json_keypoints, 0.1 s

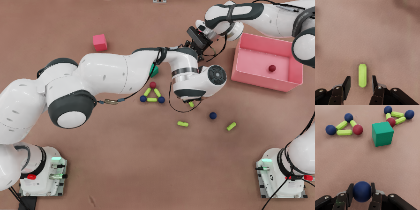R 522 -126 39, -37 59 -72, 86 52 -1, 35. L 301 -151 62, 19 8 -98, 42 -91 0, 42. Camera -107 9 1032, 36 1 -93, 1 -100 0
{"right": {"points": [566.4, -196.3, 125.6, 498.9, -139.9, 39.5, 545.9, -111.5, 38.8]}, "left": {"points": [279.2, -161.2, 179.3, 314.4, -179.4, 61.9, 288.4, -122.8, 61.8]}}

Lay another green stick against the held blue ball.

{"right": {"points": [573.9, -187.8, 114.9, 522.2, -121.5, 28.6, 539.6, -111.1, 28.5]}, "left": {"points": [279.2, -161.2, 179.7, 314.1, -179.5, 62.1, 288.1, -123.0, 62.0]}}
